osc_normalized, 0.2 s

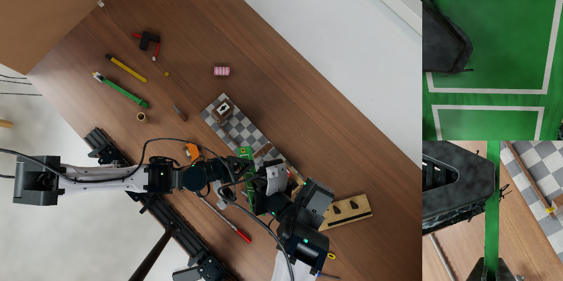R 294 -49 219, 5 62 -79, 82 -48 -32, 6. L 306 4 204, 82 -48 -31, -23 21 -95, 74. Camera 236 56 911, 7 8 -99, 72 -69 -1

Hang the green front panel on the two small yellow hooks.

[0.000, 0.000, 0.000, 0.000, 0.000, 0.000, 1.00, 0.000, 0.000, 0.000, 0.000, 0.000, 0.000, -0.93]
